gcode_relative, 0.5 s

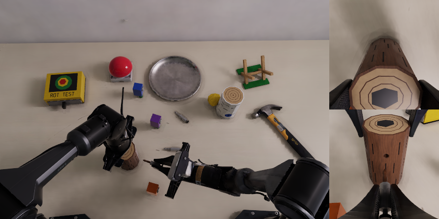R 188 24 94, 31 86 -41, 94 -34 0, 11. L 228 126 115, -1 -1 -100, 93 -36 0, 70. Camera 1 1 876, 43 0 -90, -2 -100 0

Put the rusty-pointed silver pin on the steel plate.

T1 G91 G1 X35.1 Y3.2 Z3.3 A-0.5 B-0.9 C-4.6 S0.0
T2 G91 G1 X0.0 Y0.0 Z-0.4 A0.0 B0.0 C0.0 S49.9
